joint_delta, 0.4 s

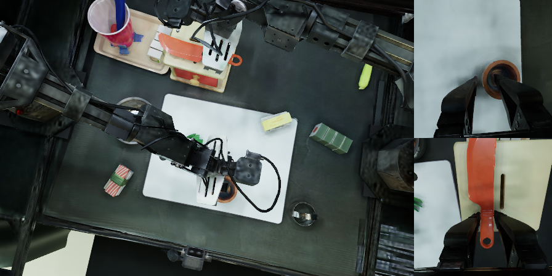R joints -19 28 -23 2 71 -13, 157 48 132, 2 22 -98, 100 -8 0, 20. L joints -11 23 11 -6 26 -11, -115 -40 40, -16 -48 -87, -98 0 18, 26. Camera -107 12 704, 12 2 -99, 19 -98 0

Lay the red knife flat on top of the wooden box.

R501501508499496495513 L499507504499490501495
